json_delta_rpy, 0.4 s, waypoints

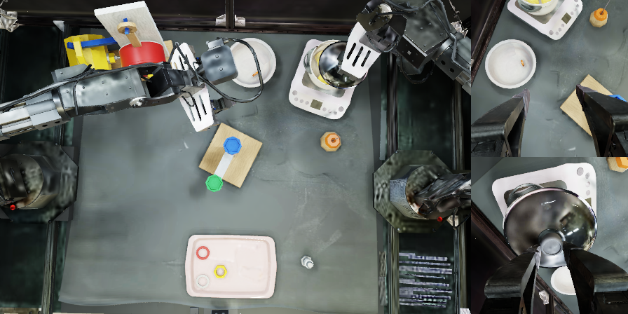R 283 -260 162, -2 -2 -100, -89 46 1, 23. L 194 1 213, 22 -62 -75, -94 -35 0, 53. Camera 3 -17 860, 9 -1 -100, 3 -100 1

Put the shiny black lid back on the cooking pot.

{"right": {"position": {"x": 17.9, "y": 4.5, "z": 0.0}, "rotation": {"roll": 1.2, "pitch": -1.5, "yaw": -1.5}, "grip": 0.01}, "left": {"position": {"x": 0.1, "y": -0.2, "z": 0.3}, "rotation": {"roll": 0.1, "pitch": 0.0, "yaw": 0.0}, "grip": 0.79}}
